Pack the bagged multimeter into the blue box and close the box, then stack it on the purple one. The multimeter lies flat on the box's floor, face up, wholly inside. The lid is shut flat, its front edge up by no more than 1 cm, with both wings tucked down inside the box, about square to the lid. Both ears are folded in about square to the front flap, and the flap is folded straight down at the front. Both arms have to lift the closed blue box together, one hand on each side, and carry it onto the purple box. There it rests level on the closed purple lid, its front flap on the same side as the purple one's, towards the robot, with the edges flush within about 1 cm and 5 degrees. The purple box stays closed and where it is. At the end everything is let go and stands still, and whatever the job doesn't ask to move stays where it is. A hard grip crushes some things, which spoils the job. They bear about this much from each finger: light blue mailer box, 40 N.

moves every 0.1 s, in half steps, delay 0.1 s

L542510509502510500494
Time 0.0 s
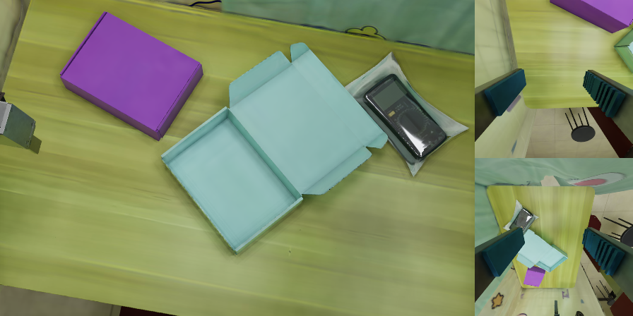C575 R589676289497600501481501402074e554587237 L410722318505600503598496480074e386693281

L582518519504522499494
L593520521504526499492
L593520521502526500494e530482519
L595520523502526500492e534478521
L593520521504526499493
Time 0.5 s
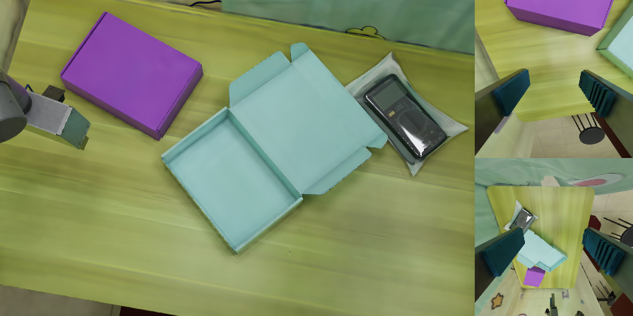C575 R589676289497600501482500402074e554587237 L432728323506600504592496462061e394692284

L595520521504526499492
L593520521504526499494
L593518521504524499492
L593518521504524499494
L595518523504526499492
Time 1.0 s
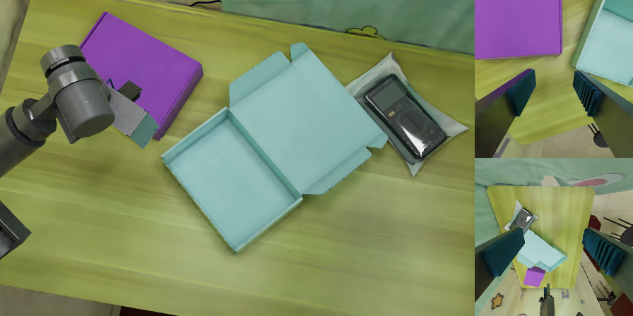C575 R589676289497600501482500402074e554587237 L457734328508600506581497441047e408686287

L595520521504524499494
L590518520504524499492
L586520520504526499494
L567530515502518500500e549454504
L546538511502510500500e536462500
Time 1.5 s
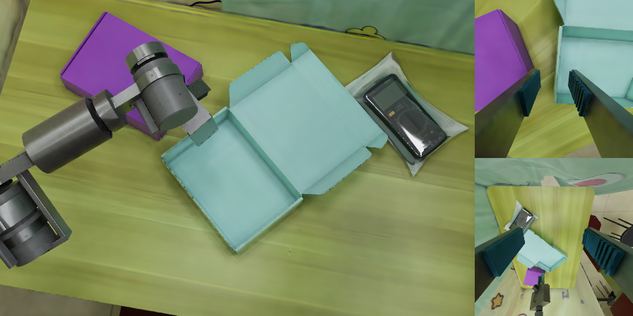C575 R589676289497600501482500402074e554587237 L481741334509599507565499424036e425677288

L521548507
L506556501
L500530500
L500504500
hold
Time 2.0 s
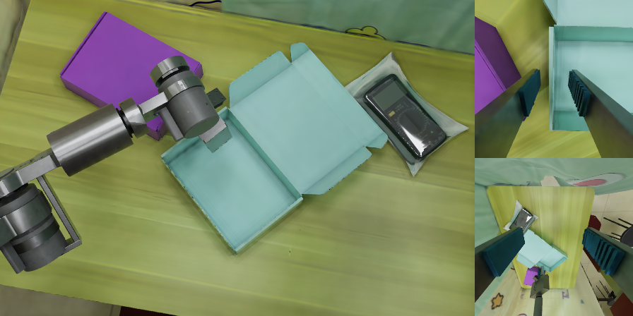C575 R589676289497600501481500402074e554587237 L486752334509599508563500422036e430674287

hold
hold
hold
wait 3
R503520518499480494493 L498518502
R506542536500460490493 L497534507
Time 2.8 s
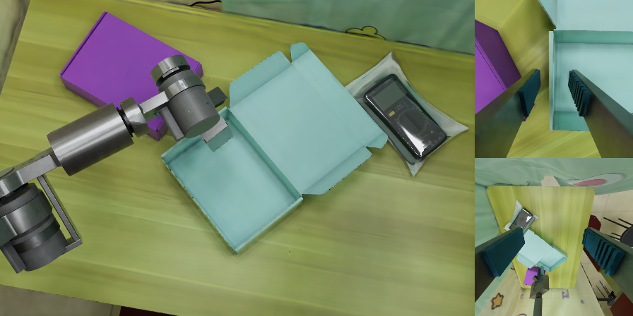C575 R589677290498600501485500401072e555588238 L486752335510599508562500422036e430674287

R505548540500456488492 L497532507498498500492
R507548541498456488494e522510523 L501526504500498500492
R507548541498454488492e528508522 L502512502500500498484
R506548539500454488493 L500502500500500500486
R505548540500456488492 L500500500500500500486
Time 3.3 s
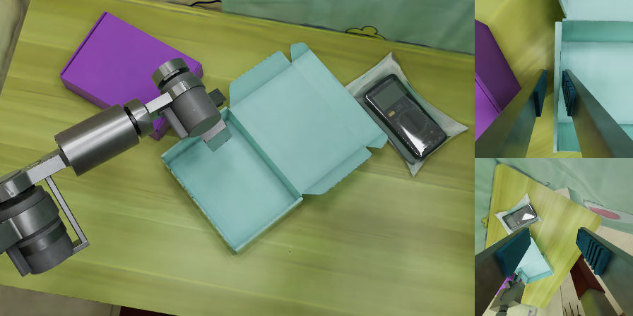C575 R591689301509600502528499404057e558592245 L485759337510599508563500422017e432674286

R506548539498456488493 L500502500500500500489
R506548539498456488491e518520525 L489500471500492500500
R505548540500456488493e520518523 L476500443500484500500
R506548539500456488492 L467508434500480502500
R507548541500456488493 L471506436500478500500
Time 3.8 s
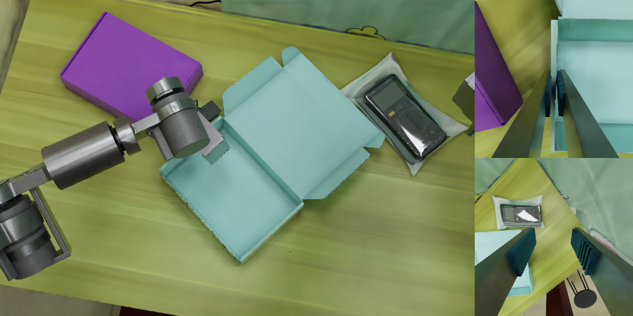C575 R592702312519598507565493425042e560599252 L483758329510599509569500428006e424683285

R507548541500456488492 L479504435498474500500
R505548540498456486494 L487502433498470500500
R505548540498456486492 L497502434500468500500
R505548540500456488493e526528522 L505504432500464502500e521548446
R505548542500456488491e530528521 L516504437500464502500e535540442
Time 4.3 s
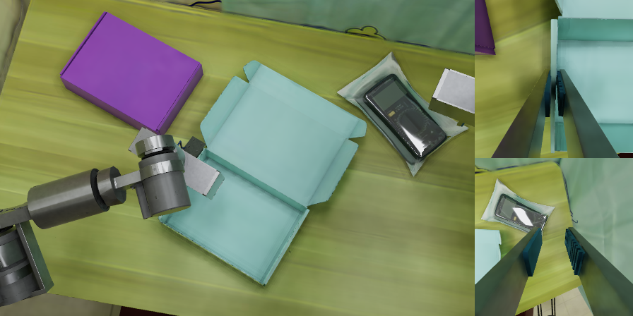C575 R593715324526595516590482459028e562608258 L479758311506599511587500452006e418696277

R507548541498454488493 L527502441500464500500
R506548539498454488492 L529500453500470500500
R506548539500456488493 L530500459500474500500
R505548540500458488492 L524500472500480498500
R505548540498456488494 L517500481500488500500
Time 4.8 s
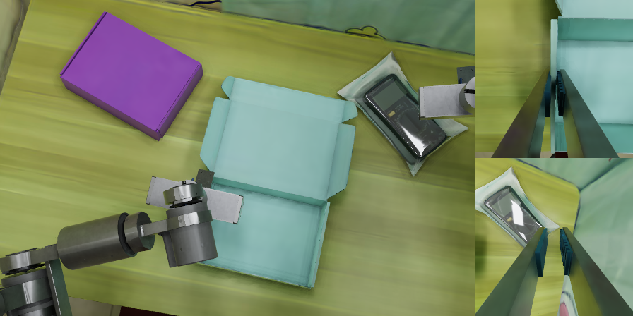C575 R595728336528592528596471501013e568617264 L486758298503599512598499479006e428702266

R506550536498456488495 L509500490500494500510
R506550534500456490500 L504500497500498500510
R504554526499470492500 L500490500500500500513
R505560515499486496500 L500480500500500500510
R501566506 L500460500
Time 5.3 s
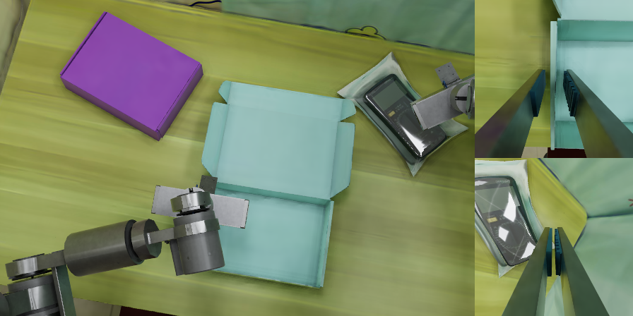C575 R596741345524590537586462534003e574630268 L487757296502599512599500484024e430702264

R500568500 L500442500
R500538498 L480442503500500500495
R499512496 L459446507500500500495
L433450509500500500489
L417454512500500500490e446506529
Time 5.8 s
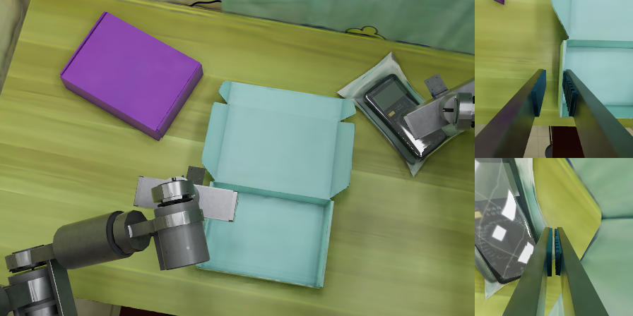C575 R595752345524590537585462537003e575639270 L481743297502599512599500484018e429700267

L411456513500500500491e440502532
L411454515502500500493
L451476508
L490496502
hold
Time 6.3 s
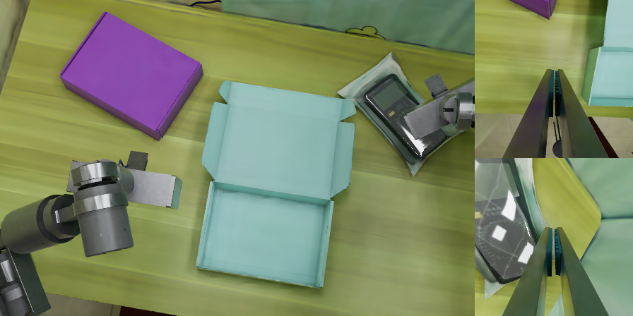C575 R595752345524590537585462537003e575640270 L462733300502599513599500485001e418701272

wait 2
R510520496
R519542495
R517546493
R513542492
R499524484
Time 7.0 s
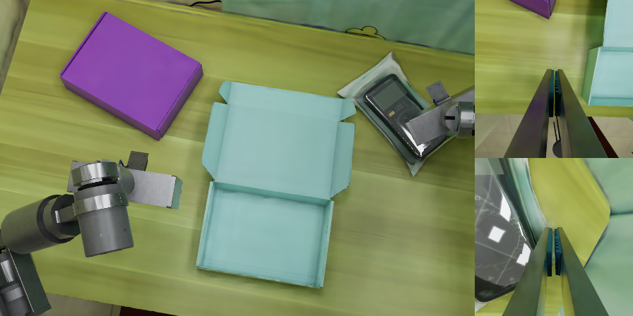C575 R598759345524590537585462536003e577644270 L462733300502599513599500485001e418701272

R488508478
R487500472
R492500461
R489498457
R487498460
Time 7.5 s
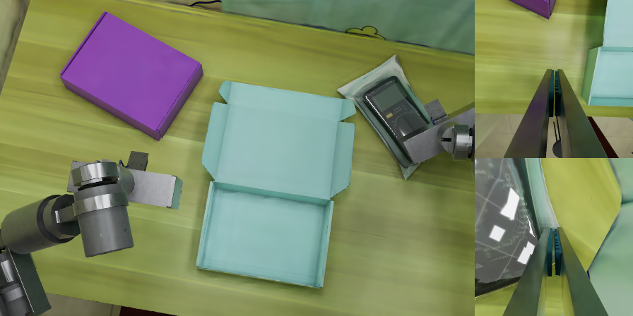C575 R597762336524590537585462536002e575641270 L462733300502599513599500485001e418701272

R482498462
R478498463
R472500468
R467500473
R466498477
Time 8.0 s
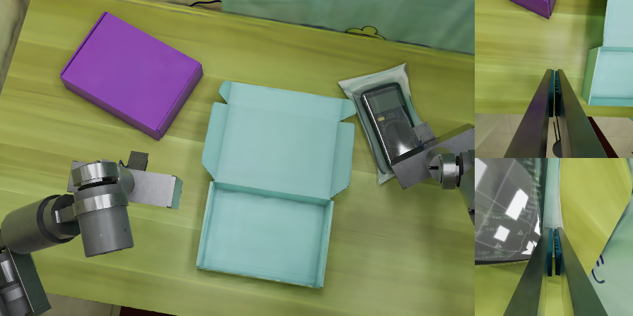C575 R591762326524590537585462536002e570635269 L462733300502599513599500485001e418701272

R468498481
R492488491
R512476500
R508456501
R495444497
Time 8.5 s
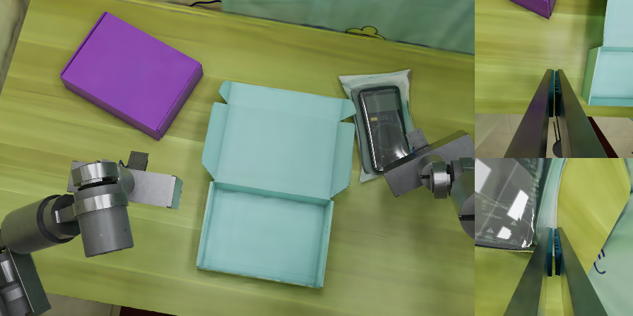C575 R588758323524590537585462536002e567630268 L462733300502599513599500485001e418701272

R480464487492512511522
R468488479482526525522
R463500474481530530529
R459506470481530530525
R456510467479530530530
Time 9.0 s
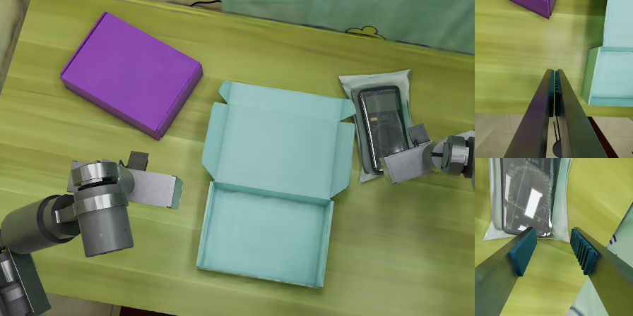C575 R581752318513597522596482523046e572623267 L462733300502599513599500485001e418701272

R456512467479530530525
R475506482488518516506
R495502495496504503500
hold
hold
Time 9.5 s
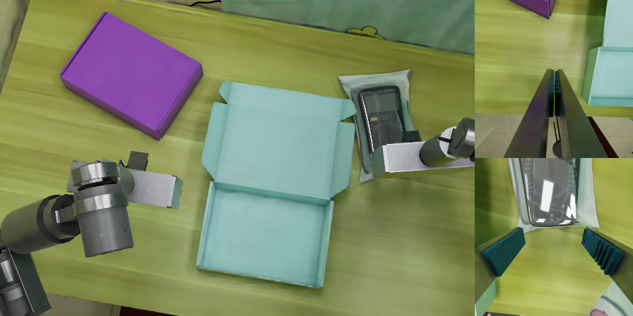C575 R574754313500600510600499508073e577626268 L462733300502599513599500485001e418701272

hold
R500516498
R499532494498496500500
R498538490
R499538492498496500500
R498530498
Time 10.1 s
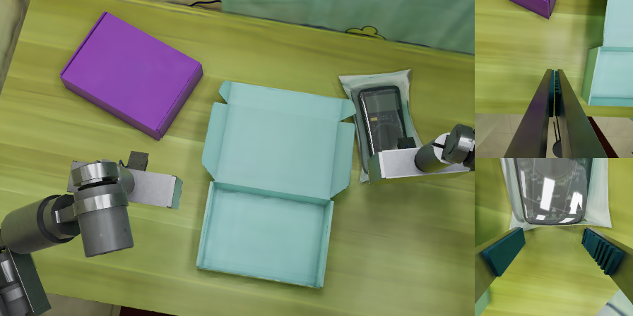C575 R574760312500600508600500510073e578630269 L462733300502599513599500485001e418701272

R498520502
R497510509
R498504512
R498500514
R498500514
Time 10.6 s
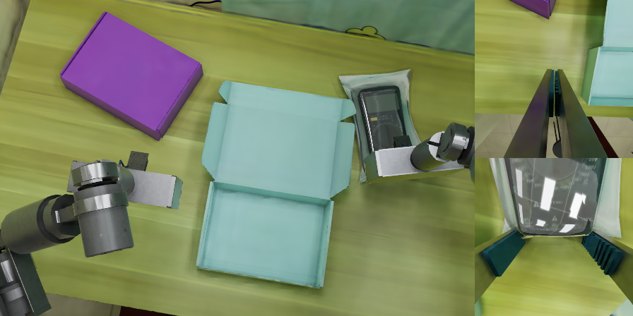C575 R573764314499600508599500511073e577635270 L462733300502599513599500485001e418701272

R498500514
R496502515
R496502515498500500494
R498500512498500500494
R499500506500500500461
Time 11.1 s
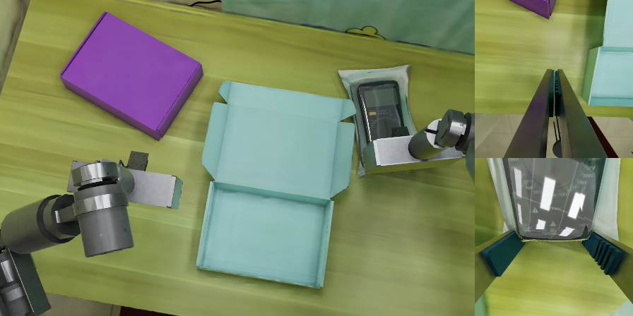C575 R573764318499600507599500511073e577638270 L462733300502599513599500485001e418701272

R500502500500500500461
R500500500500500500462
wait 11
R501470504
R499440508
R500428512
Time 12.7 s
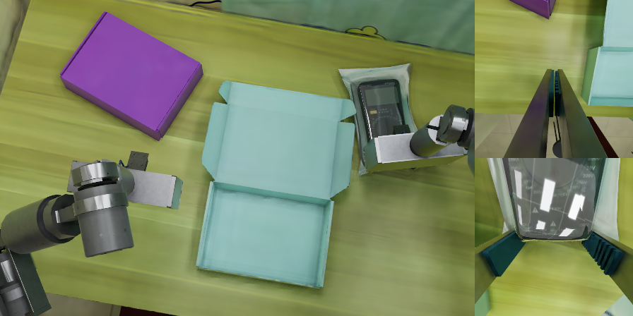C575 R573760318499600506599500511073e576636270 L462733300502599513599500485001e418701272

R500428512
R495434507
R492438503
R485450492500486500490
R477462482500474500490
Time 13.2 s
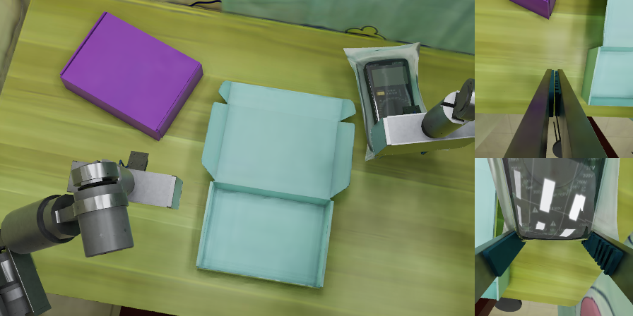C575 R572742320499600507599500513073e575622267 L462733300502599513599500485001e418701272

R464478467502464500490
R459490458502456500490
R453494451500454500490
R451498449500454500490
R451500447500454500490
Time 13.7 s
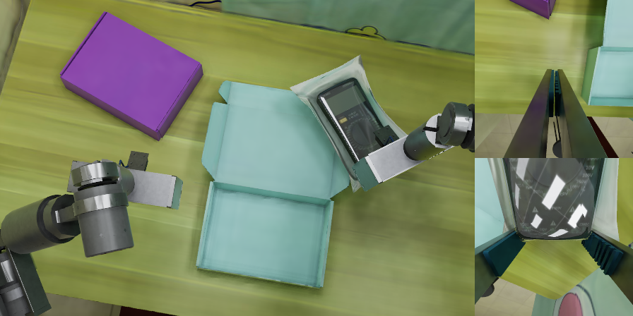C575 R561738309497600506587500549073e573613263 L462733300502599513599500485001e418701272

R451498447500454500490
R451498449500454500490
R451500449500454500490
R451500447500454500490
R451500447500452500490
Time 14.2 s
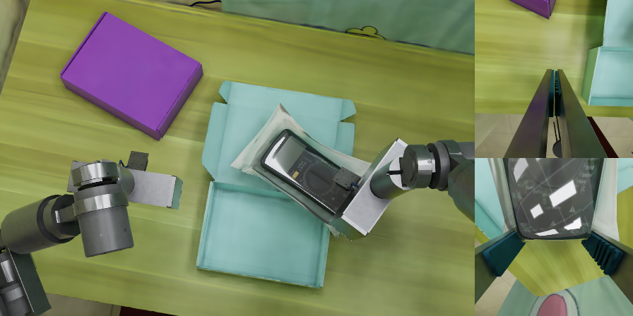C575 R548738294495600504557500582073e569608261 L462733300502599513599500485001e418701272

R453500449500452500490
R453502449500454500490
R463514459500464500490
R471526470500472502490
R485542482500486500490
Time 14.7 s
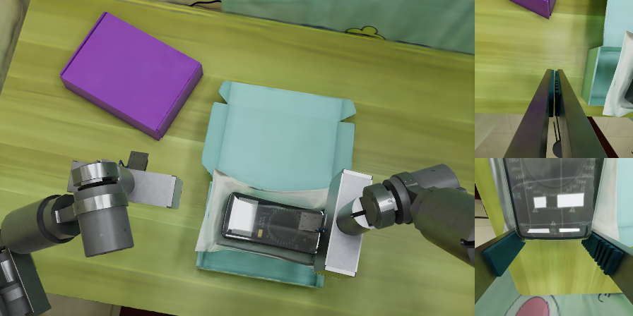C575 R536740282493600501520500598073e564607260 L462733300502599513599500485001e418701272

R495556493
R500534498e503530516
R500508498e509508507
hold
hold
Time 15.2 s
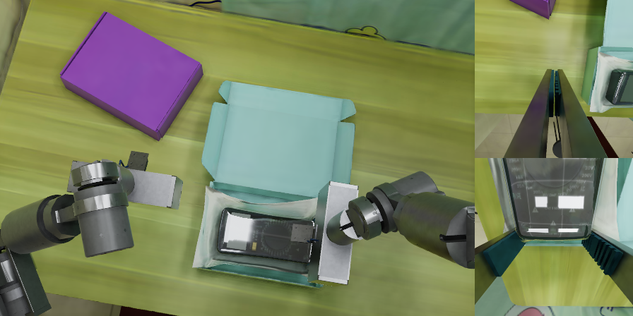C575 R534748279494600501516500599073e563614263 L462733300502599513599500485001e418701272

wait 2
R500522500
R500542500
R502548498
R500548498
R504536497
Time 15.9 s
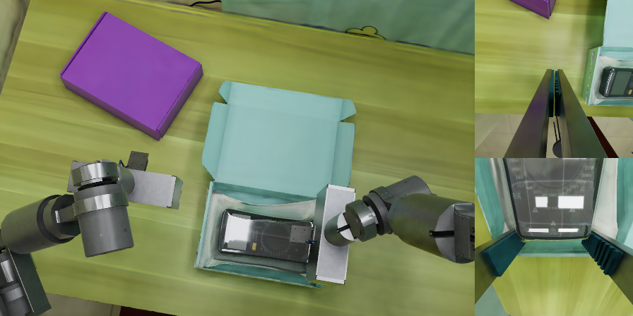C575 R534756280494600501516500599073e562620265 L462733300502599513599500485001e418701272

R510526496
R510518498
R508514499
R504510499
R500506500
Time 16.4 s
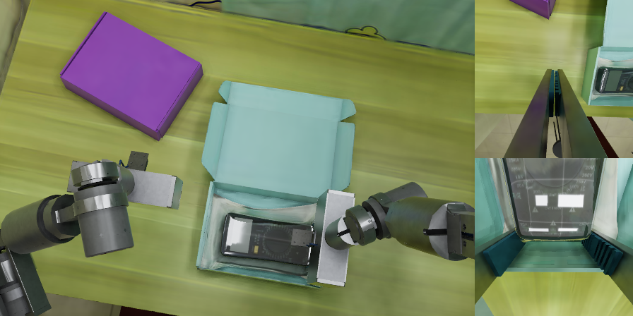C575 R535762279493600501516500599072e563626267 L462733300502599513599500485001e418701272

R500504500500500500514
hold
hold
hold
hold
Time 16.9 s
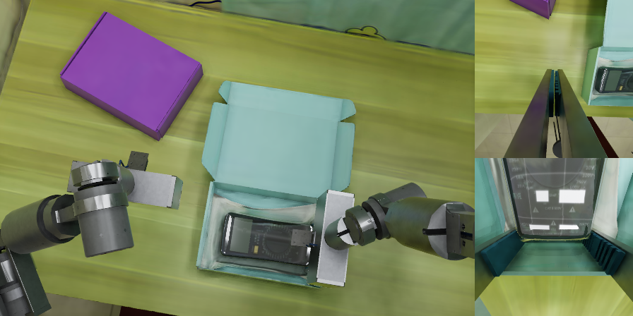C575 R535763279493600501516500599075e563626267 L462733300502599513599500485001e418700273

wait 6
R500474500 L508502521507518507500
R500450500 L517504544514536512500
R500444502 L519502552516540514500
R501444504 L519502552517540515500
R504450513502502502500 L521502551516538514500
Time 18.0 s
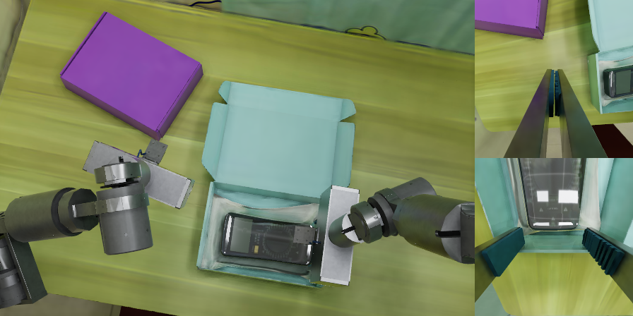C575 R536753280493600501516500599074e564618265 L466734308498597522591511460001e417696278

R508456521502506502500 L521502551516538514500
R520466545506518501487 L521502551518540513500e507492505
R529476568509532503487 L521502551518540513500e508502497
R533482578509536503485 L520504549516538514500
R536486581509534503488 L520504549516538514500
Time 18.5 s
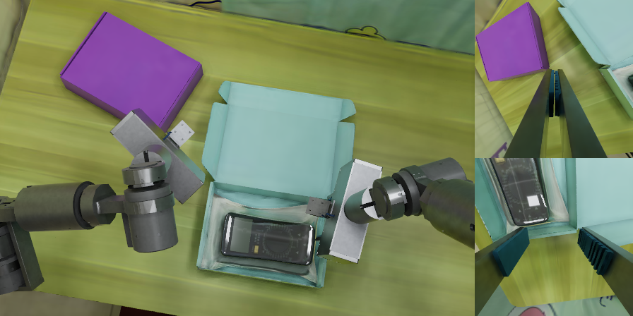C575 R540744291492599508532495594058e569612263 L472735322498592539566531432001e417692282

R536488581511534504485e529510505 L520502549516538514500e500500500
R535490579511536504488 L520502549516538514500e501508494
R535488579509534503485 L522504549516538514500
R534488582509534503488 L522502549516540514500
R536488581509534505485 L521500551516540514500e489506498
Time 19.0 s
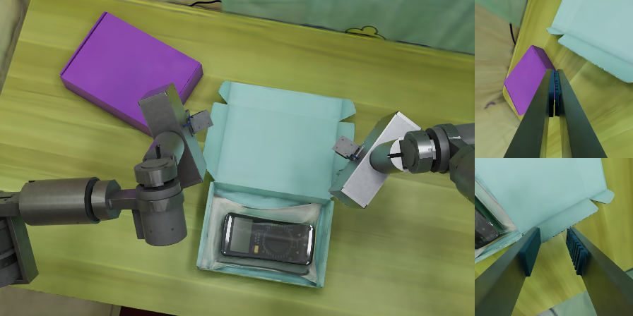C575 R550740315494598520562488577031e574614264 L478736335504585553531549419001e416690283

R537488579509534505488 L521502551516538514500e489510496
R535490579509534503487 L520504547516538512500
R533490580509534503489 L520504545516540514500
R526504563507528503494 L517512542516534512500e487512494
R522518547506520501500 L516518538514530510500e492520487
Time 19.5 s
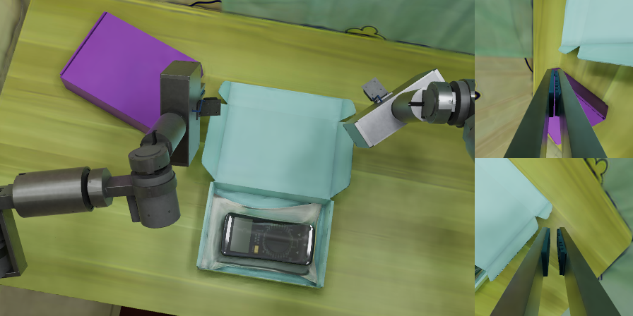C575 R560737337498595530584485552006e574621267 L484736349516576563493564424001e412690284

R510536527502510502500 L508540525507514505500
R502552510 L504556513
R500532502 L501534504
R500508498 L502506500e506514487
Le506512489
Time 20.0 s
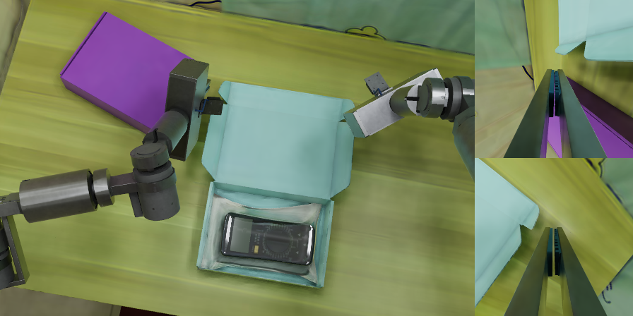C575 R562745341499595531588486545002e574631269 L485746354519574564483567428001e411694281

hold
hold
hold
R500518500 L500518498
R500534498 L499536496
R495534497 L503532495
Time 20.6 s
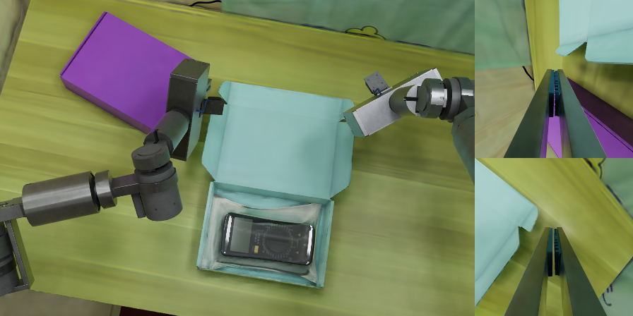C575 R562747342499595531588486545002e574633269 L486748354519574565484567428001e413696279

R490524500 L512524496e527526465
R480514501 L520512497e538526461
R474506504 L525506494
R472502505 L530500495
R472502503 L528500495
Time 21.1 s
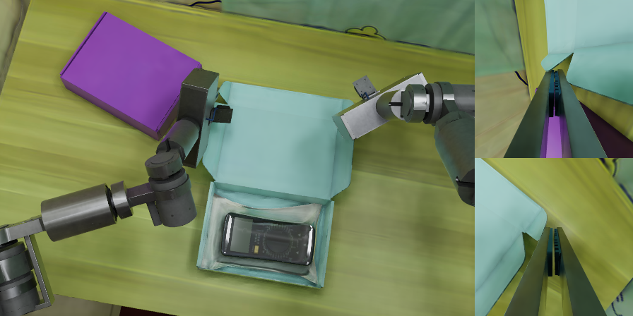C575 R558752343499595531588485546002e571638270 L490753352519574564483567427001e418700273

R478502502 L522500496e530502483
R486502500 L514500498e523506482
R507500495 L487498496
R526498488 L463498494
R530496487 L460498490494500499500
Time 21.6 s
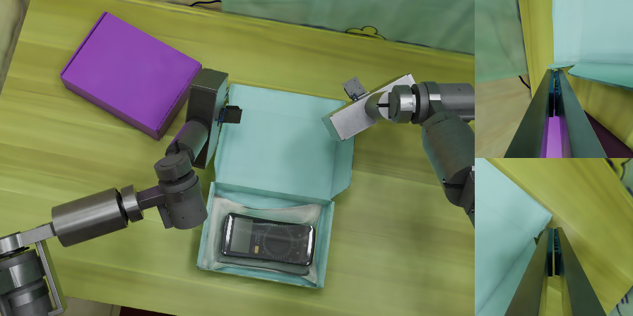C575 R555752341499595531588486546002e569638270 L492751351520573565484568428001e422700271

R530494487 L465498485490500500500
R518494477496502501500 L478496477477500498500
R507494466492506503500 L489496467463498494500
R500492462490506504500 L494492466460498492500
R495490460490508504500 L494492464462500492500
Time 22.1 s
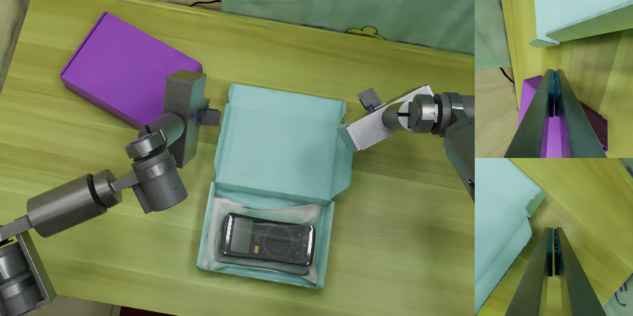C575 R560751335499596527589488545002e573632269 L485752345521586547486550415001e417700274

R491490459491508506500 L494490464462500492500
R493492457489508506500 L496490464461500494500
R482494479494506503500 L513492478477500498500e503464530
R472496501 L529496491e504474522
R468498505 L530498495
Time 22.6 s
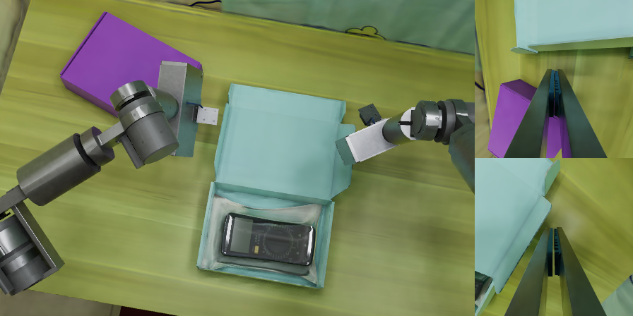C575 R557749326497598520592495539002e573627268 L486749337525594522487525404001e419692280

R468498505 L530496497
R472500503 L530498497
R474500502 L526498496
R480500503 L520498497e502484512
R484500503 L516500497e496484515
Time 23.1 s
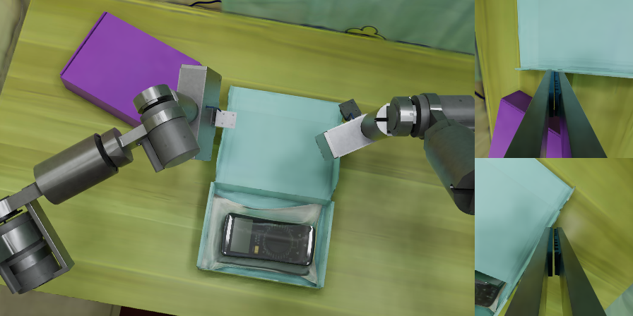C575 R549748328497598521592495539002e567628268 L493749335525594521487525404001e423689281

R492502501 L506500499
hold
R517498491 L483498497
R532494485 L465494496
R538492482 L459496497
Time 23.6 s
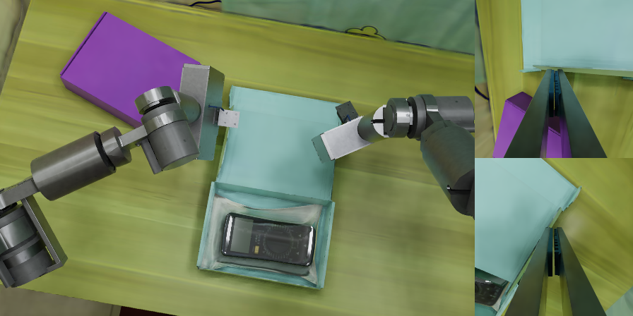C575 R550748326497598520592495539002e567627268 L493748335526594522487526404001e420688283

R538492484 L459496497
R510492452492514499506 L474506488500510486500
R480494418486526500506 L489518480499520472500
R469494408484528501507e473464486 L488524478497522470500
R473492409484530501506e475468486 L488524478497522470500
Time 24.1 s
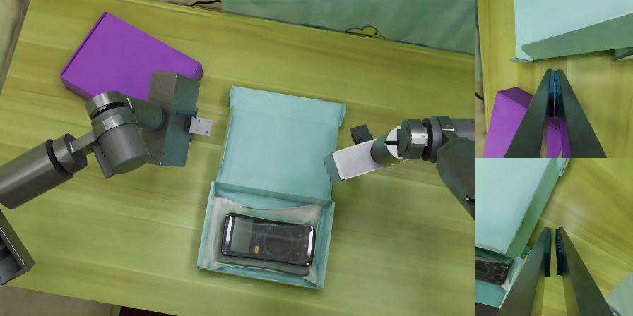C575 R553747312499599513596498527007e567619266 L486750332540590518480528406001e406696280

R471492408484528501506 L488522478497522470500
R471494408484528501505 L490522477497522470500
R471494410486528500507 L493520481497522468500
R471492410486530500506 L495520481497522468500
R472500415486528500505 L501524484498514478500
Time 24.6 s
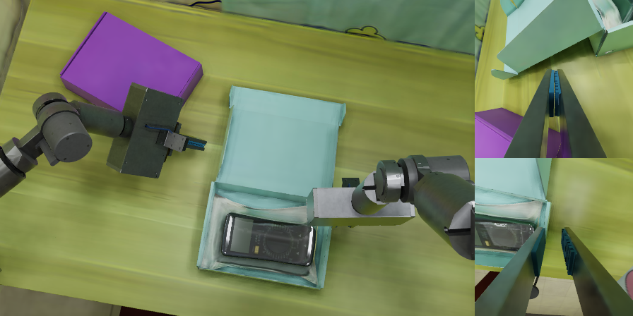C575 R545745286500600498600500498020e560612261 L484755326567574503467534412001e392702275

R475508423486524500500 L508528487498508488500
R480524440492512499500e497512507 L517532491499504494500
R483538456e500526512 L526532496
R490524475 L516518497
R497506494 L504502499
